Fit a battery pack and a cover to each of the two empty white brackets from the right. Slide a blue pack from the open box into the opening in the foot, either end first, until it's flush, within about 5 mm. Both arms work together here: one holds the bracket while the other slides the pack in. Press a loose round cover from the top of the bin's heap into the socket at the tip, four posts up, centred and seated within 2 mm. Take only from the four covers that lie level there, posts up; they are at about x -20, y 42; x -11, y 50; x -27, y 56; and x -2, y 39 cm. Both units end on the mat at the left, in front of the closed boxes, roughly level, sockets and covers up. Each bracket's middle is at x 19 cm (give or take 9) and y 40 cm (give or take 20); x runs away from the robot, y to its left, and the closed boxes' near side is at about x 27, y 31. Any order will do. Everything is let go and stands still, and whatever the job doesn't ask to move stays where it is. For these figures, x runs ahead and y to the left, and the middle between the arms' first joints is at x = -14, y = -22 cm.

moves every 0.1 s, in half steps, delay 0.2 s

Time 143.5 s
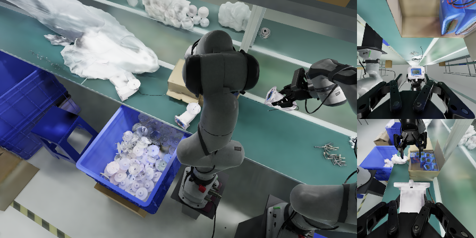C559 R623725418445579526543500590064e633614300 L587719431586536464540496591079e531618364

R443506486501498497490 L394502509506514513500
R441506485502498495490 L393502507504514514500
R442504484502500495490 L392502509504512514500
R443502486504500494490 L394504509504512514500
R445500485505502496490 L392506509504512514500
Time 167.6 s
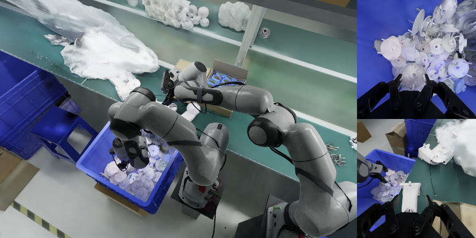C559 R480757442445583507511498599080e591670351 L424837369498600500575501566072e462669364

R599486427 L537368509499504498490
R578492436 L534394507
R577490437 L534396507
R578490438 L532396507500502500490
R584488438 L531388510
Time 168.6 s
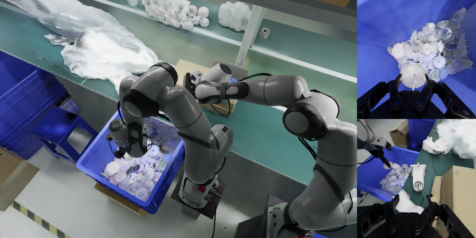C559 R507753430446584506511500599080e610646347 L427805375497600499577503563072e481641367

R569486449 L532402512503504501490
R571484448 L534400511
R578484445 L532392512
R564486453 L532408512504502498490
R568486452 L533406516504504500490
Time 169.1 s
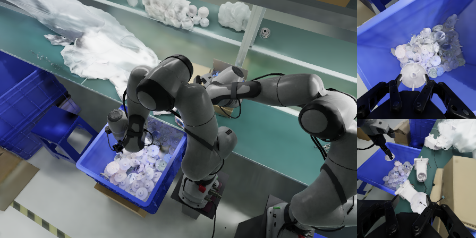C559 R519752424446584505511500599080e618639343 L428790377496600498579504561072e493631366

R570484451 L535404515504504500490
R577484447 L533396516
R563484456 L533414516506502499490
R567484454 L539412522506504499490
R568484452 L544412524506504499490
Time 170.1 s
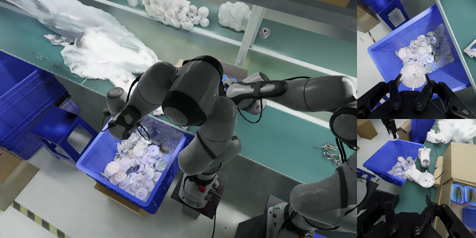C559 R547749414446584506511500599080e631626329 L434760385494600497581506558072e514615344

R587480441 L578438561506506499490
R592480441 L583446566507506501490
R590480442 L584454565505506502490
R587478441 L588470563505506502490
R585478441 L588480563503506503490
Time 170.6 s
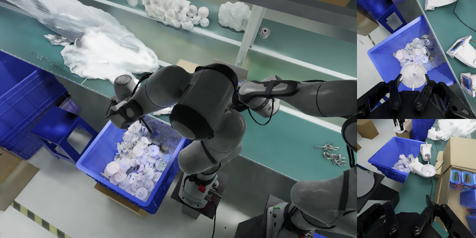C559 R561748408445583506511500599080e632621320 L443751394494600498582506556072e519613335

R584478442 L587486561503506501490
R584478444 L587492561503506501490
R584478444 L585492562503506501490
R583478447 L583494561503506503490
R557480461 L583494561503506503490
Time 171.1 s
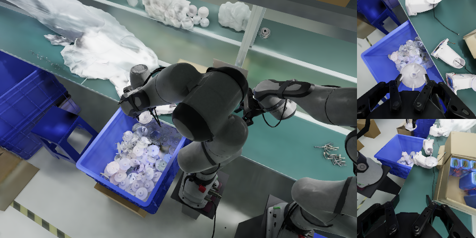C559 R577746400445584505511501599080e629616308 L457749407493600499584507554072e522613334

R529484472 L583496561503504501490
R505486482 L581496562503504501490
R492488486 L579498563503504501490
R491490489 L580500565
R489490490 L577502568503504501490
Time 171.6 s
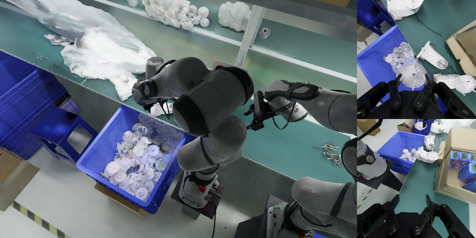C559 R588745396447585505511501599080e624614300 L471749418491600499585508551072e524613336

R492492493 L576506571
R496494495 L573510574502504499490
R499496498 L568512572
R499500498 L551512558
L535524543502502499490
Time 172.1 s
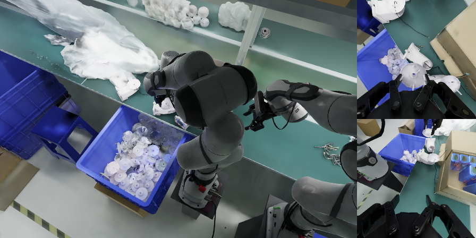C559 R586744394445583505510500599080e623614299 L486750430489599500587509549072e526613341

L523532531
L516538526
L513536525505500498490
L513532525506500499490
L513524525508500499490
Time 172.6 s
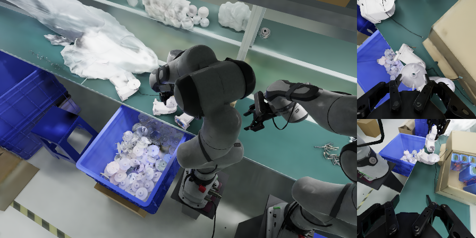C559 R586744394445584505510500599080e623614298 L490755433489599498587511548072e526614348

L513520525508500499490
L513518525505500498490
L513518523505500498490
L513516523505500498490
L513512523508500499490
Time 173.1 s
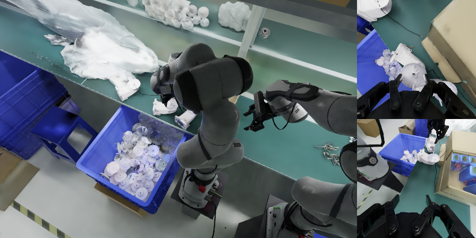C559 R586744394445584505510500600080e623614298 L491759434489599498587511548072e525615352

L512506521508500499490
L511502519507500497490
L510500517505500498490
L510498517505500498490
L510498517505500498490
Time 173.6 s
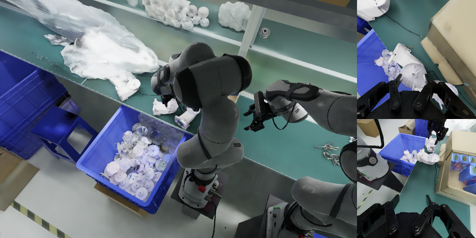C559 R586744394445584505510500599080e623614298 L491761435489599498587511548072e525615354

L509500516505500498490
L507500510
L502502504
hold
hold
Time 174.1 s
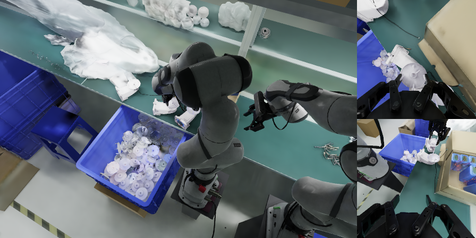C559 R586744394445583505510500599080e623614298 L493761437490599501587509549072e525616355

hold
R500498504
R500498504
R500498504
hold
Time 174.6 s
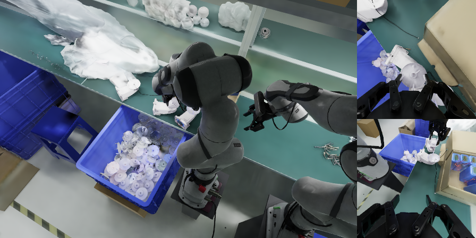C559 R586744394445583505510501599080e623614299 L493761437490600501587508548072e525616355

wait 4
L503502503
L504504505504500498490
L504506505
L505508502
L505512498
L505512496
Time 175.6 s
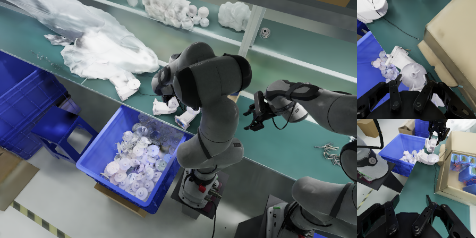C559 R586744395445583505510500599080e623614299 L493761438491600502587507548072e525616355

L505512496
L505512496
L505512496
L505510496
L505510496
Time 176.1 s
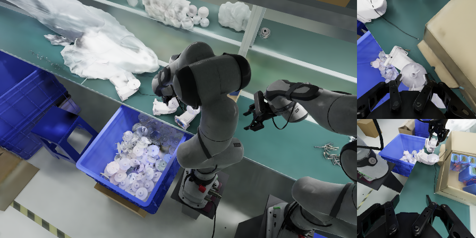C559 R586744395445583505510500599080e623614299 L493763438491600502587507548072e525616356

L505510496
L505510496
L505510496
L505510496
L505510496
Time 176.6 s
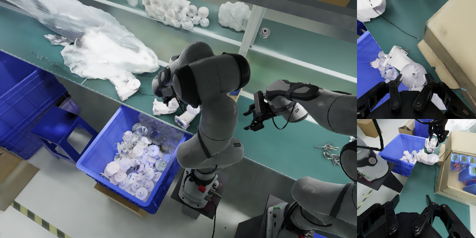C559 R586744395445583505510500599080e623614299 L493764438491600502587507548072e525617358

L506510495
L507512492
L507510492
L509510491
L509508491
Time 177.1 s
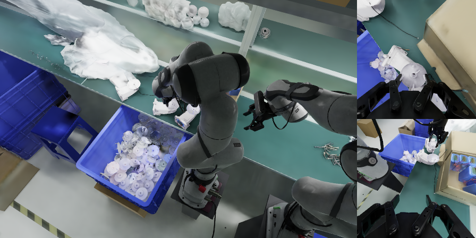C559 R586744395445583505510500599080e623614299 L493765438491600502587507548072e525617358

L510508493
L510510493
L509510496
L509512496
L507512497
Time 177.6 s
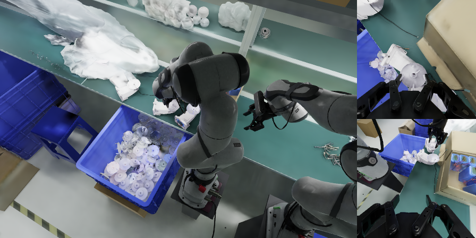C559 R586744395445583505510500599080e623614299 L493766437491600502587507548072e525617359

L506514495
L506518495
L508520494
L506524495
L505522496
